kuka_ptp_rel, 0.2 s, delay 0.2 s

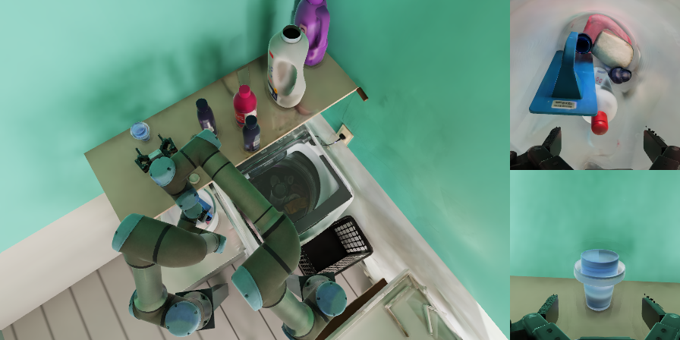R joints 127 -54 47 23 96 3, 629 331 770, 83 49 -28, 51 -86 0, 88. L joints 65 -57 138 -175 -70 -79, 463 308 276, 19 28 -94, -83 56 0, 88. Camera 146 -8 1750, 32 -4 -95, -12 -99 0

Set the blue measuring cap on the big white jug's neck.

R: PTP_REL {A1 -0.12, A2 1.54, A3 -2.41, A4 0.80, A5 -0.11, A6 -0.04}
R: GRIP(81.2)
